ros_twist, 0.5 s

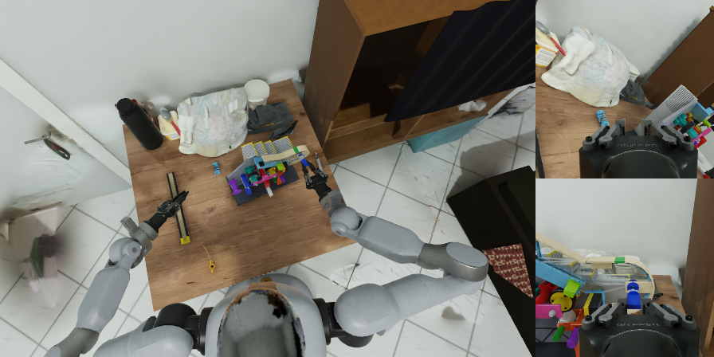R 544 -193 190, 91 33 -25, 34 -94 0, 19. L 461 287 173, 76 -59 -25, -33 -70 64, 24. Camera 78 -21 1264, 36 -2 -93, -8 -100 -1

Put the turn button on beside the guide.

right_twist: {linear: {x: 0.015, y: 0.003, z: 0.000}, angular: {x: 0.00, y: 0.00, z: 0.00}}
right_gripper: {position: 0.000}
left_twist: {linear: {x: 0.000, y: 0.000, z: 0.000}, angular: {x: 0.00, y: 0.00, z: 0.00}}
left_gripper: {position: 0.024}
